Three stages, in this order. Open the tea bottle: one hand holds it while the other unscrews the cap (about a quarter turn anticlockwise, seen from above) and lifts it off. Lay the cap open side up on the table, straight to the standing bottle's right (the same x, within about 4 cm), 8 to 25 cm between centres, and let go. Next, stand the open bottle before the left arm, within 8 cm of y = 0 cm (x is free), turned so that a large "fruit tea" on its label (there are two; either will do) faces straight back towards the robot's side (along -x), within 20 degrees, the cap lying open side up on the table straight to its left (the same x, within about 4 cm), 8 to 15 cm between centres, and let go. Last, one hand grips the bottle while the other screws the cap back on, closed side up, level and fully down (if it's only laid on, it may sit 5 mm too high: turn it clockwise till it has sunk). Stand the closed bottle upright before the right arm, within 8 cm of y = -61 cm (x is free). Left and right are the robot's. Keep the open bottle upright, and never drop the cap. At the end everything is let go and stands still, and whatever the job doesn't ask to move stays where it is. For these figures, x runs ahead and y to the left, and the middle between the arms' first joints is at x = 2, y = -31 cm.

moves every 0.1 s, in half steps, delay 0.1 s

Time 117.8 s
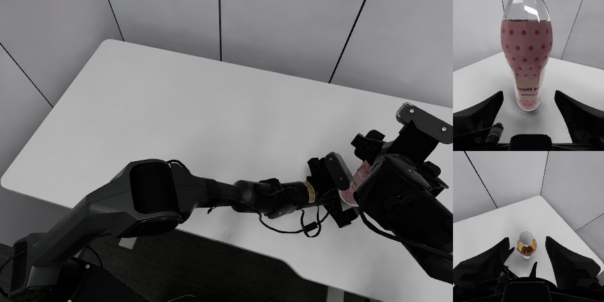C560 R578615317550560562577500436069 L573655317589537527528500404098

R483474476499478498500 L460444492503500489500
R485476475499480496500 L462448492506502490500
R486478481501484496500 L469452494506502490500
R487482485501486496500 L476454496506502490500
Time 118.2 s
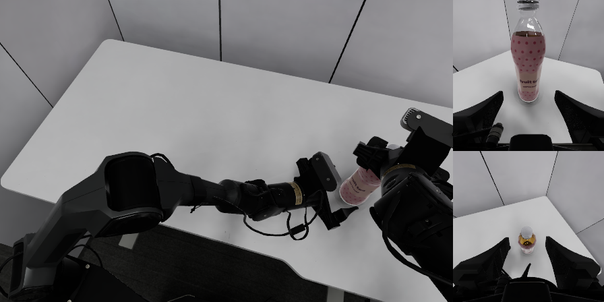C560 R576611312543561566583501445069 L566652315589536526528500404098

R490484488501488496500 L483456499504500491500
R493486490501490498500 L484458500504500491500
R493488491501490498500 L485458500504500493500
R493488491501490498500 L485458500504500493500
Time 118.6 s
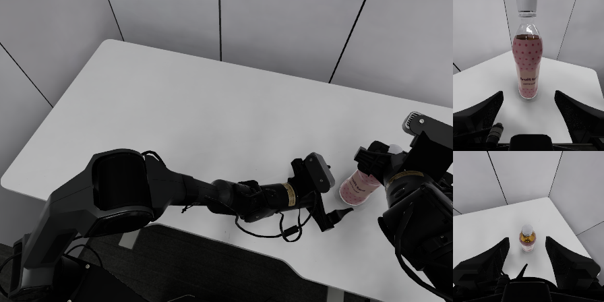C560 R574609310540561569586501449069 L562650314590536526528500404098

R493486491501490496500 L484458500504500493500
R494488493501492496500 L485460500504500491500
R497492497501494496500 L492464502504500491500
R499494498 L497464503504500491500
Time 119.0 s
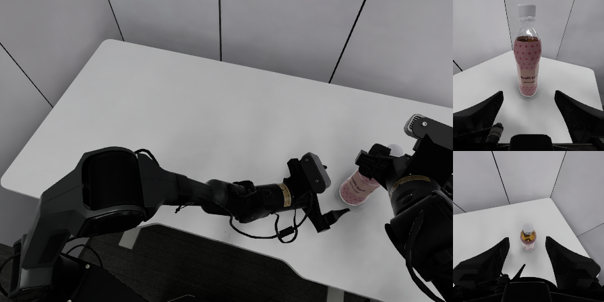C560 R574608309538560570588501452069 L560649313590536526528500404098

R500496500 L499466504504500493500
R500496500 L499466504504500493500
R500496500 L499466504504500493500
R500496500 L499466504504500491500
R500496500 L499466504504500491500
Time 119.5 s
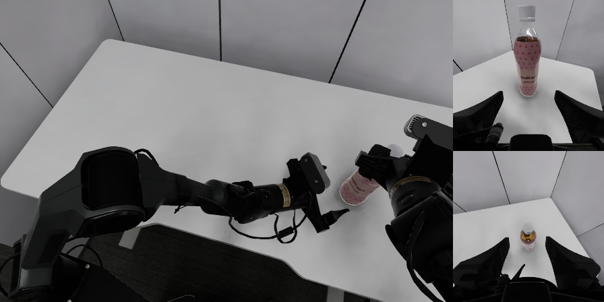C560 R573608309537560570588501453069 L560649313590535526528500404098

R500494500 L499472504502500493500
R501496502 L499478504
L499480504
R502496501 L499482504
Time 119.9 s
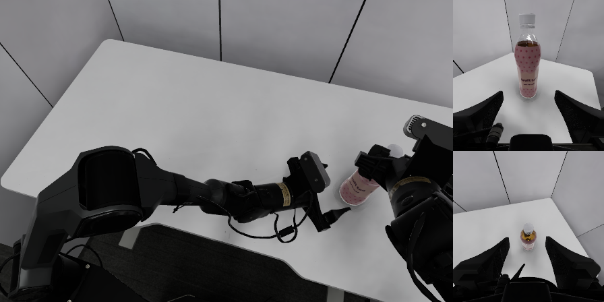C560 R573607308537560571588500453069 L560647313590534526528500404098

R502496501 L499482504
L499482504
L499482504
R502496501 L499484504
L499488504
L499494504
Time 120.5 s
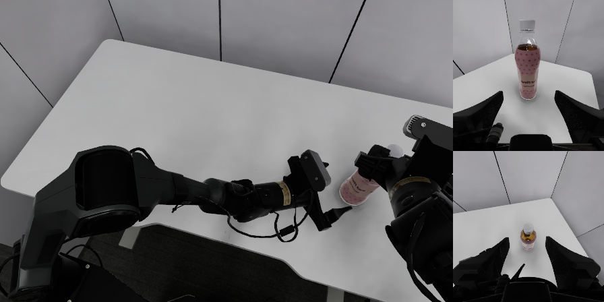C560 R573607308537560571588500453069 L560645313591533526528500404098

L499498504
hold
hold
hold
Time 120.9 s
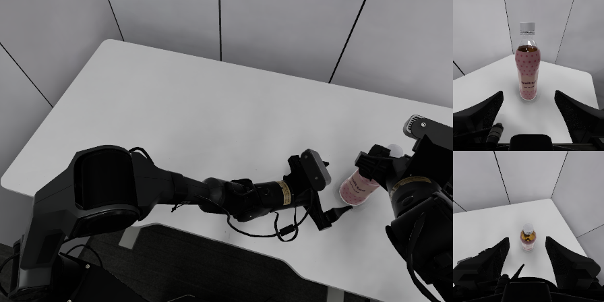C560 R573607309537560571589500454069 L560645313591532526528500404098

hold
hold
hold
hold
hold
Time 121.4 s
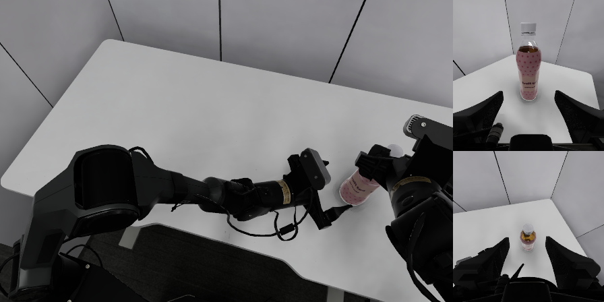C560 R573607309537560571589499454069 L560645313591532527528500404098

hold
hold
hold
hold
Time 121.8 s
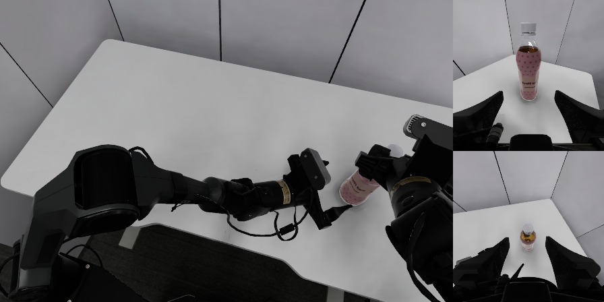C560 R573607309537560571589499454069 L560645313591532527528500404098

hold
hold
hold
hold
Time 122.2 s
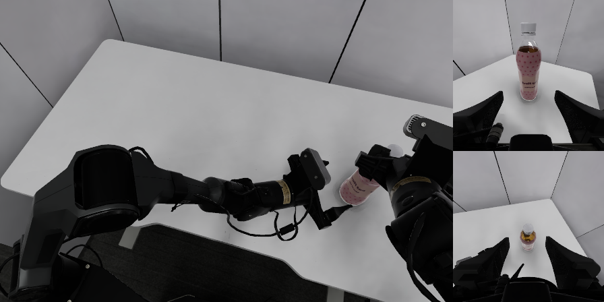C560 R573607309537560571589499454069 L560645313591532527528500404098

done
